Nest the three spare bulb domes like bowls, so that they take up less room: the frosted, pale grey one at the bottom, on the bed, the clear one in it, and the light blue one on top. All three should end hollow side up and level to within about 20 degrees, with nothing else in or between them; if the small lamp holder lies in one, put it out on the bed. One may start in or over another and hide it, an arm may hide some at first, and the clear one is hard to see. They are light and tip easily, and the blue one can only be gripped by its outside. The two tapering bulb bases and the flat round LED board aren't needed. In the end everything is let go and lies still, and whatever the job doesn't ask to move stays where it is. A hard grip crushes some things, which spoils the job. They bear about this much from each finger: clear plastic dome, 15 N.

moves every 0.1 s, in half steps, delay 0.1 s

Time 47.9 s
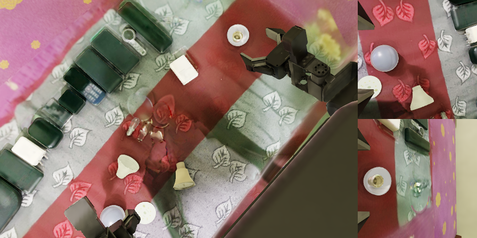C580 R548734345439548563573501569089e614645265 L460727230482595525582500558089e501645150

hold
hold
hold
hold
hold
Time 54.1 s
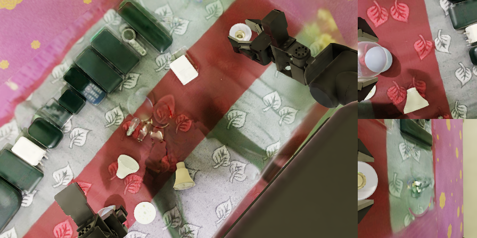C580 R540737355442553562573500568059e609647275 L457727234486597519582500558056e493649157

R491500499535466460500
R494498502551454446500
R494498500560446439500
R493498498561442437500
R492496501560442435500
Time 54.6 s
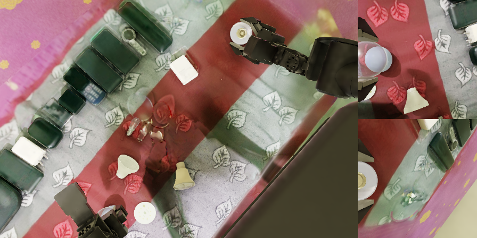C580 R540739354443553562532444577059e612644282 L457727234486597519582500558056e493649157

R489496499557444438500
R489494499556446443500
R491496499552452448500
R490498497545458453500
R490498497540462457500
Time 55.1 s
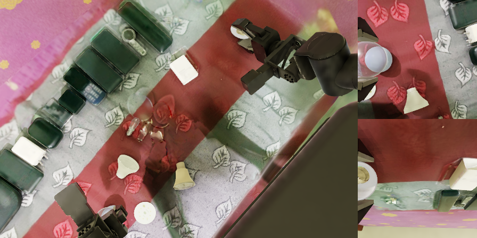C580 R541739355443553562460415535059e615640291 L457727234486597519582500558056e493649157

R491496499539464461500
R494498500536466464500
R496500499533470466500
R496498501531472468500
R494498502530472471500
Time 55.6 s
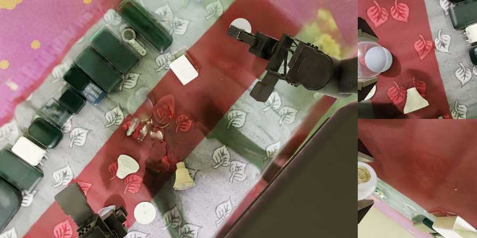C580 R541739355442553562427432490059e614639295 L457727234486597519582500558056e493649157

R497498503526476472500
R497498503522480478500
R494498502513488489500
R497498503503496497500
R494496502
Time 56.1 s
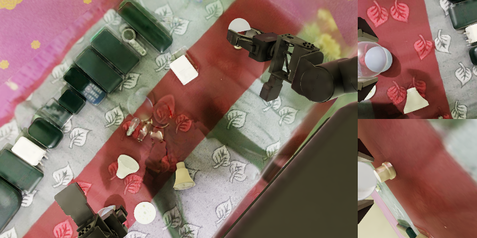C580 R541739355442553562420451467059e612638298 L457727234486597519582500558056e493649157

R494496502
R494498500
R496498499
hold
hold
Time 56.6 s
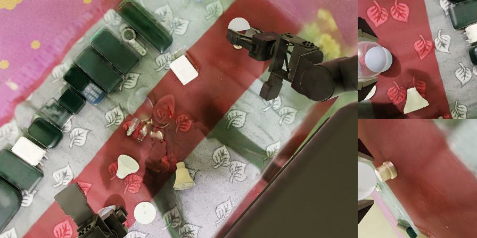C580 R540739355442553562420451467059e613638298 L457727234486597519582500558056e493649157

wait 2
R498464501492508509500
R498430501485516518500
R503450501463534540500
R505486496444550559500
R502498495440556565500
R501498497440556565500
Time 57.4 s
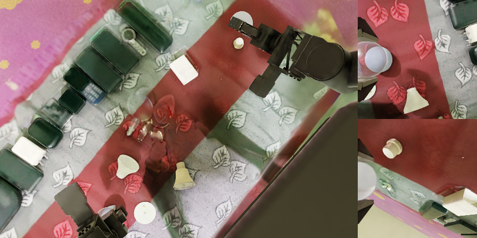C580 R540730355442553562439421510059e619634297 L457727234486597519582500558056e493649157

R503498501440556565500
R503498503439556563500
R508500504439556563500
R508500504442558564500
R510502503439558563500
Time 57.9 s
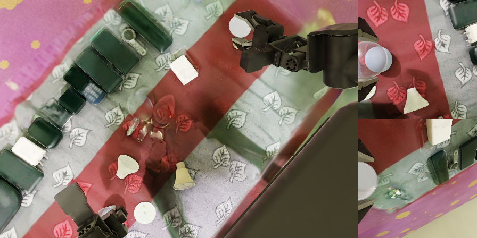C580 R538729354441553561512431572059e620637288 L457727234486597519582500558056e493649157

R509502501439556563500
R510502503441558563500
R508504499439558563500
R502488489466530537500
R497472480494504508500
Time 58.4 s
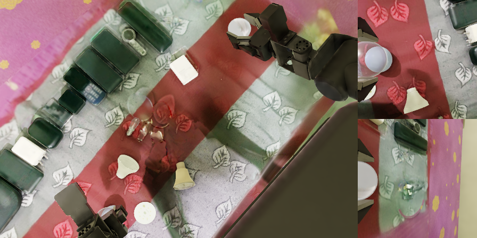C580 R538728354441553561571499570059e617643275 L457727234486597519582500558056e493649157

R486470458501496502500
R479472444501494502500
R478480442500492500500
R478490442500492500500
R474498437503492501500
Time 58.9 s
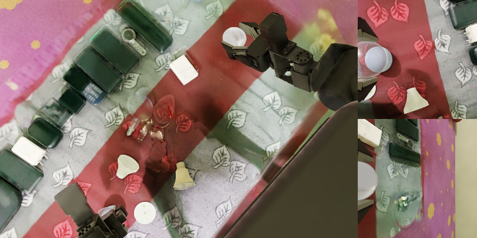C580 R533721344437551559569501572059e621640270 L457727234486597519582500558056e493649157

R472502429501492502500e497504465
R481504451
R482504453498496501500
R476504443503494501500
R469506428501492502500
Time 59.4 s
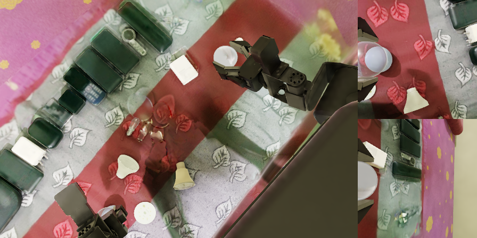C580 R526721330433550556564500577059e621641265 L457727234486597519582500558056e493649157

R484506453
R483514457501496502500
R477524446501494502500
R472530438498494501500
R479536458501496502500
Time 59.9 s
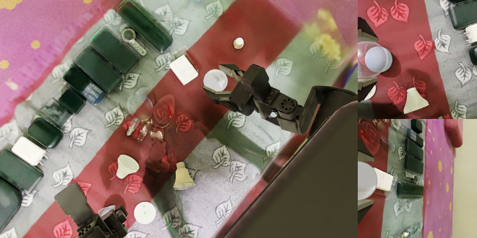C580 R520724316430548552560501580059e618642260 L457727234486597519582500558056e493649157

R486542473
R492540482500498500500
R491530486
R496526493e484510516
R499522496e488508521
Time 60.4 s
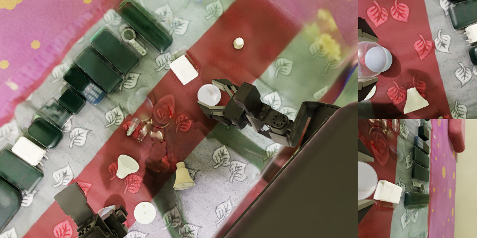C580 R517733310428547551558501581059e611646259 L457727234486597519582500558056e493649157

R500518500
R503516501
R500514500
R499514498
R499508498
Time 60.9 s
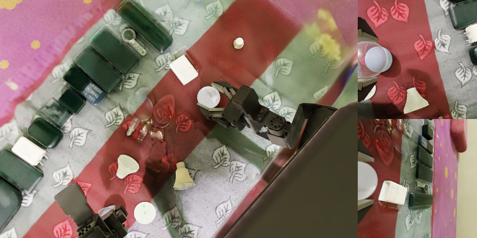C580 R517737310428547551558501581059e608648262 L457727234486597519582500558056e493649157

R499508498e497502516
R497510499e496504518
R501508502502498499523
R503502501500498500523
R503500501500500500515
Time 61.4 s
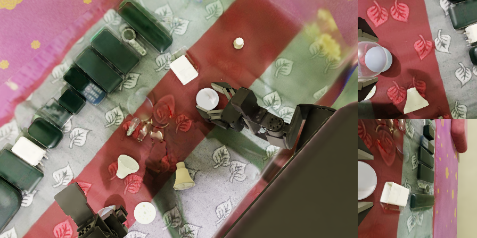C580 R516739310428547550558501582072e606649264 L457727234486597519582500558056e493649157

hold
hold
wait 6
R505484496 L504498507506502498500
R510470492 L506496513511504496500
R513454487494498500500 L516490522521508493500
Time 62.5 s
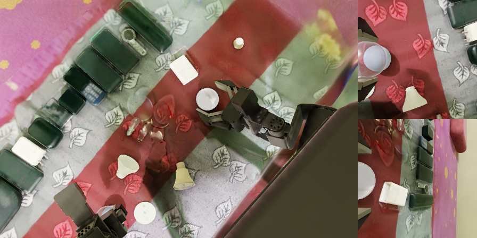C580 R517737309428547551558501581081e609648264 L457727235487597522582498557056e492648155

R513444483485496501500 L521486531529510492500
R502454482476494504500 L526486531531512491500
R491472480468494507500 L527486531533514491500
R483480482467494507500 L526486533533514493500e477472464
R483482482464492506500 L527490529533514491500
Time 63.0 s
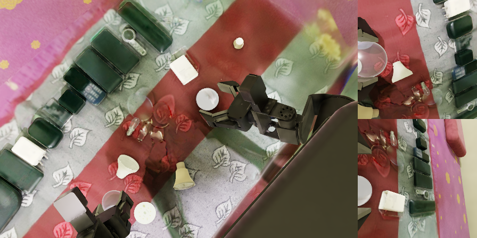C580 R517727305425554538555520581081e620641266 L462722245497586550586476545056e487642146

R482484485464492506500 L529490530533514491500
R483482487465492508500 L527490529533512491500
R481482488465492508500 L527490531532512489500
R480482490466492505500 L526490531533512491500
R477482489465492508500 L524488534533512491500
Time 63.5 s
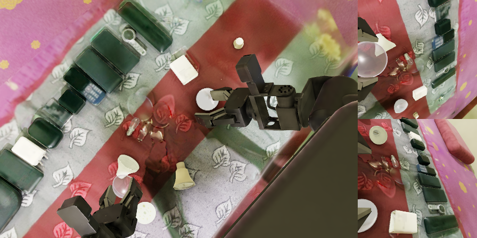C580 R513724299420558512548551572081e623639272 L469717254512565575587457523056e485639143

R478480491465492508500 L525488536535512490500
R480484492466492505500 L522488539535512492500
R480484492465492508500 L524488538535512490500
R480484492465494508500 L523486541535512490500
R480486492466494505500 L522486539533510491500
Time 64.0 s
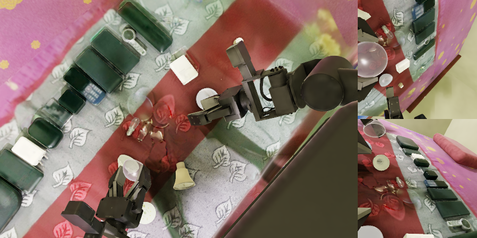C580 R508720295416552487539576552081e620640280 L475713263526535590584446497056e487644149

R480484490464492506500 L523486541535510490500
R480484492465492508500 L523486541535512490500
R480484492465494508505 L520488540533510491500
R478486486464494506505 L517486538531510491500
R478486484462492507500 L514492527520506495500
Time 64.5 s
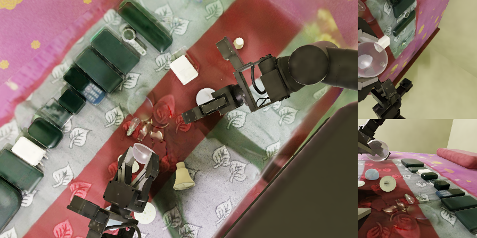C580 R503716291414539466532592524084e612643286 L481708272538503593578444470056e490651163

R476484487462492507500 L505496520512502498500
R478484491464494506500 L503498509506502498500
R477482489465494508500 L502498506e486500503
R478486486465494508500 Le484498497
R480486490468494507500
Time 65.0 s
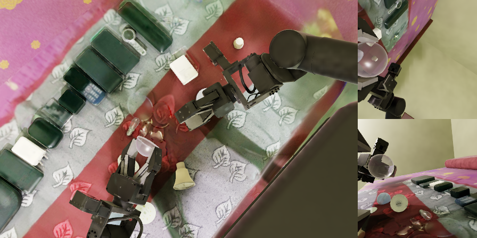C580 R499712286415519450525596493085e601646292 L482707275539495592576445465056e489653169

R483490493478496503500
R486490496482496502500
R489490493482496504500
R488492496484498503500
R489492493484496503500
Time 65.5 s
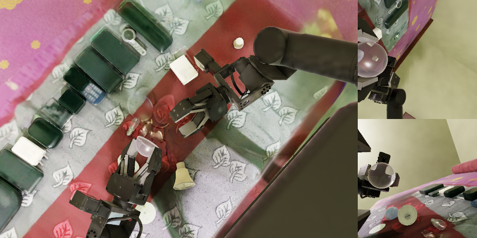C580 R496710284417505445523594474085e590648296 L482707275540495592576445464056e488653169

R492492494484496503500 Le487498498
R490494497486498503500 Le484498497
R495496498492498501500
R497498499
hold
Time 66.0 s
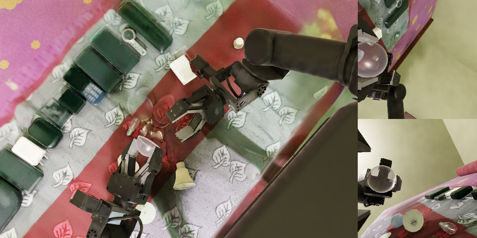C580 R494709283418498443522591465085e583648297 L483707275540495592576446464056e487653169

hold
R498496501
R498496501
hold
hold
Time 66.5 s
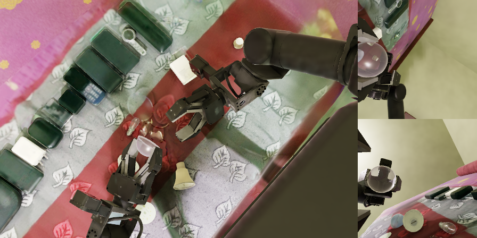C580 R494709283418498443522591465085e582648297 L483707275540495592576445464056e487653169

hold
R487498494
R477498489
R459498480501500502495
R447500476502502499495
R449498475502502499494
R462496481501502502494
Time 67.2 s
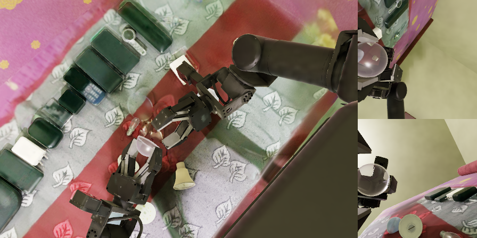C580 R485708278418498443522591465081e578649295 L483707275540495592576445464056e486653169

R476500487500500500494
R485502493500500500494
R495502498500500500494
R500502500500500500494
R501502502500500500494
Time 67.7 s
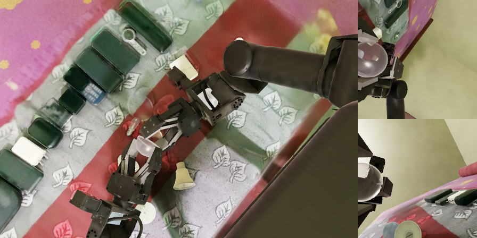C580 R481708275418497443521591465071e575650293 L483707275540495592576445464056e486653169

R500504500501500497494
R500502500501500497494
R500500500500502500494
R502502499500500500494
R502502499500500500494
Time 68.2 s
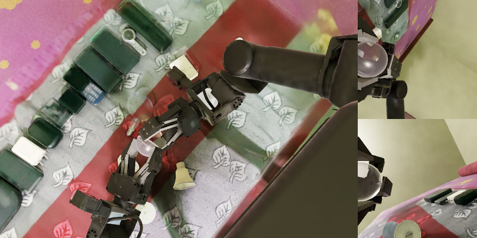C580 R481708275418497443521591465062e575650293 L483707275540495592576445464056e486653169

R500500500500500500494
R498500501500500500494
R498500501500500500495
R498500501500500500495
R500500500500500500507 L500500500500500500526
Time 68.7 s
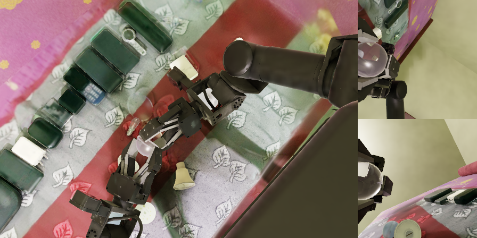C580 R481708275418498443521591465059e575650293 L482707275540495592576446464056e486653169

L500500500500500500526
L500500500500500500518e489498498
L500500500500500500505e487498498
R506502511 L494498489
R513506521502500499500 L485496480498498501500
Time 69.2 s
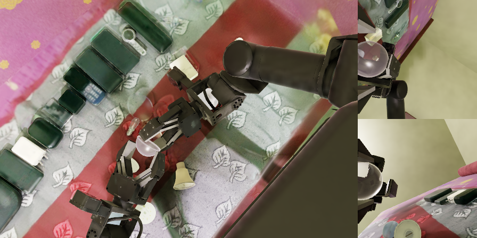C580 R481708276418497443521591465059e575650294 L482707275540495592576446464081e485652168

R526512531513498494500 L477502464488496502500
R536516536520498491500 L476506455482492504500
R537512534524498490500 L480512454475490507500
R534516524531496485500e565490510 L486520458469488509500
R532512521533496486500e566488507 L486518460469490509500
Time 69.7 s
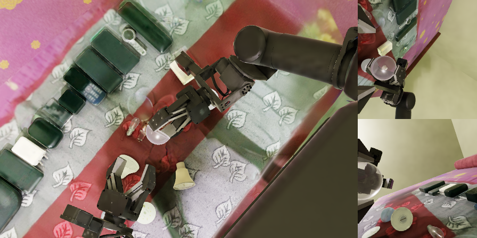C580 R487711283419512442529594480059e583649296 L476710266533512594580444479081e481647156

R537514515533494486500 L489518462469490509500
R535512515532494487500 L490518463467488509500
R532510519533494486500 L491518463467488507500
R530510519533496486500 L491516461468488507500
R532510519533496486500 L489516462469488509500
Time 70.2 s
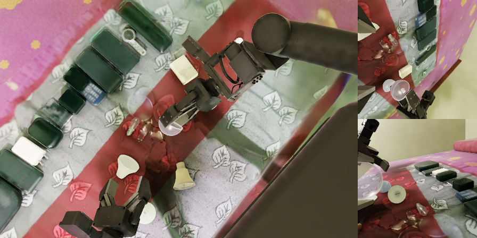C580 R494714288426541447541590512059e597646297 L471716257520543588586450505081e477638144

R534512518533494486500 L490518463468488507500
R532512519533494486500 L490518465468488507500
R532512519533496486500 L490518465469488509500
R534512518533496486500 L492518465468488507500
R533512516533494485500 L491518463467488507505
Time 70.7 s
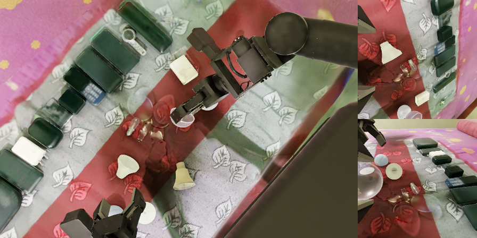C580 R501718293435565461551576540059e606642296 L466722247505569572588463530081e475633139

R531512517533494486500 L488518466467488509505e506502500
R530510519533494486500 L491518467468488507500e510510505
R533512516533494485500 L491518469470488506500
R531510515533494486500e520496485 L488516470471488508500
R532512514533494486500e518498483 L488516472469488509500
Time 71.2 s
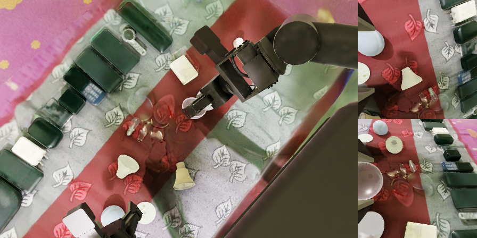C580 R508721299446582481557552564059e611640296 L462728236490588546586484549085e476634140

R530512513532496487500 L492514477472488505500
R528514514532496487500 L492512484479490505500
R529516511531494485500 L496508489486494503500
R526514508525494487500 L503504497494498500500
R518510504518496492500
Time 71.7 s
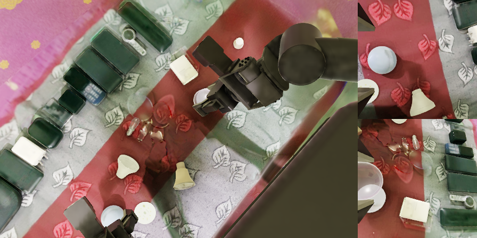C580 R515724304458590506559523577059e614640293 L458731230482595526582500557085e478639144

R516508505516498492500 L506502500
R515508506514498493500 L507502502
R511508502511498494500 L507502502
R511506501511498496500 L507502502
R508504499509498497500 L507500502
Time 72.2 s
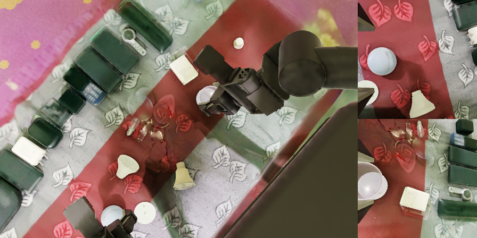C580 R519726307463591519558507581059e615640292 L459731230482595526582500557085e478639145

R510506499509498495500 L504500501
R510506503511498494500
R506504498
R503502497
hold
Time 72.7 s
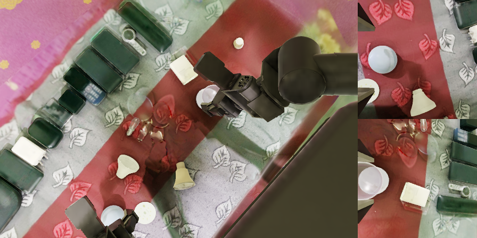C580 R520727307466591524558500582059e614640291 L459731230482595526582500557085e478639145

hold
R498512501
R493522504
R487528506
R486526509
R488524508
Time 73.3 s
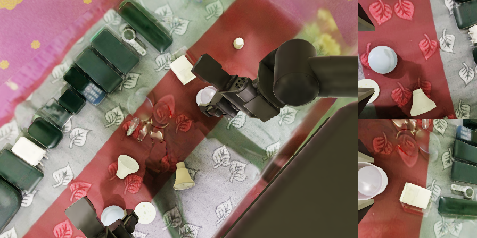C580 R519732307466591524557500582059e612642290 L459731230482595526582500557085e478639145

R490518508
R493516504
R495514504
R495512504
R495510504
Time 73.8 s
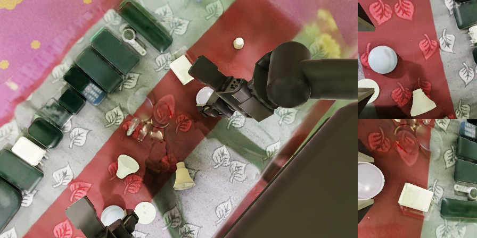C580 R518737308466591524557500582059e609643290 L459731230482595526582500557085e478639145

R496508501
R496508501
R496508501
R497504503501500502523
R499502503500500500523
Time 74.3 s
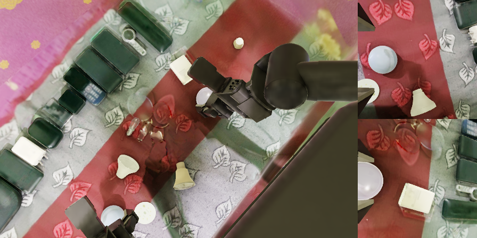C580 R517739309466591524557500582062e608644290 L459731230482595526582500557085e478639145

R499500503500500500516
hold
hold
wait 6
L497512503
L496522508
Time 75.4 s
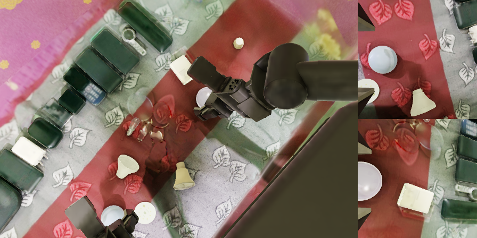C580 R517739309466591524557500582081e608644290 L459732230482595526582500557085e478640145

L494542513500498500494
L491556518500498500494
L493554515499500498489
L493546515499500498492
L495532510500500500493
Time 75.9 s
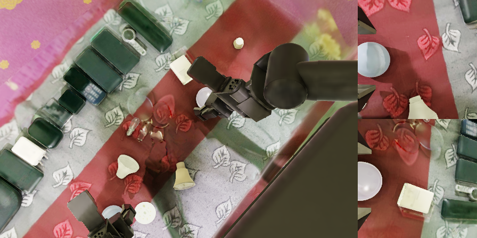C580 R517739309466591524557500582081e608644290 L457743233482595525582500558076e478643151

L498520507
L501510502500500500487
L501504502500500500487
L503502501500500500487
L501502502500500500487
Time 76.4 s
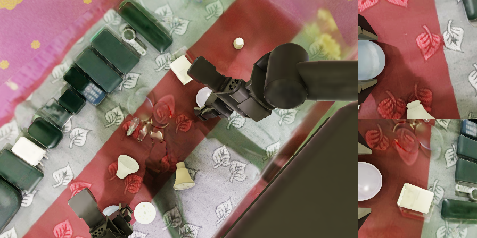C580 R517739309466591524557500582081e608644290 L456746234482595525582500558061e478645154

L501500502500500500487
L501500502500500500487
L503502501500500500494
L503502501500500500494
L502490499500500500494
